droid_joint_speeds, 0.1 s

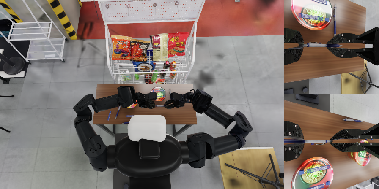R joints -34 -71 55 -117 -25 25 49, 355 -172 100, 2 61 -79, 100 -3 0, 8. L joints -66 30 -81 -112 47 58 -22, 357 -79 111, -2 -55 -83, -100 4 0, 5. Camera -11 23 1354, 35 -1 -94, -6 -100 -1

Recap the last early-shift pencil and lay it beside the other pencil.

[0.00, 0.00, 0.00, 0.00, 0.00, 0.00, 0.00, 1.00, -0.03, -0.08, 0.01, 0.07, 0.04, 0.08, -0.01, 1.00]
